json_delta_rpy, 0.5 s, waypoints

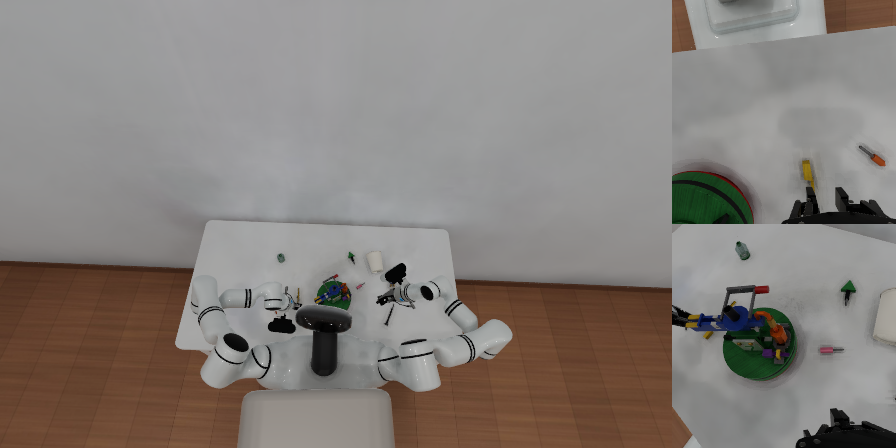R 298 -206 138, 20 40 -89, 65 -74 -19, 0. L 277 140 61, 21 -10 -97, 11 99 -8, 24. Camera -149 -22 1473, 50 0 -86, 1 -100 1

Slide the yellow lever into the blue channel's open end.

{"right": {"position": {"x": 2.6, "y": -44.5, "z": 13.2}, "rotation": {"roll": 2.1, "pitch": 3.7, "yaw": 3.6}}, "left": {"position": {"x": -3.0, "y": -15.0, "z": -28.1}, "rotation": {"roll": 4.0, "pitch": -1.3, "yaw": 7.1}}}
